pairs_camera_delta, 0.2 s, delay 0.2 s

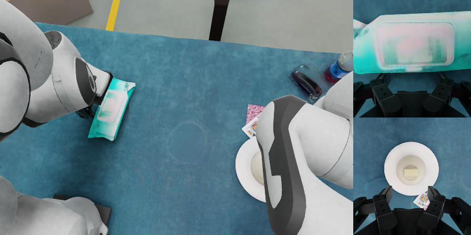R 284 76 711, -1 38 92, -97 -24 9, 63. L -250 -46 935, 9 36 93, -31 90 -32, 76. Camera 891, 0 -32 -95

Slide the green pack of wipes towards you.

R: position x=-4 y=+0 z=-2 rotation rx=+0.1 ry=-0.1 rz=+0.2 grip=+1 | L: position x=+58 y=+20 z=-14 rotation rx=+0.3 ry=+0.6 rz=+1.7 grip=+1
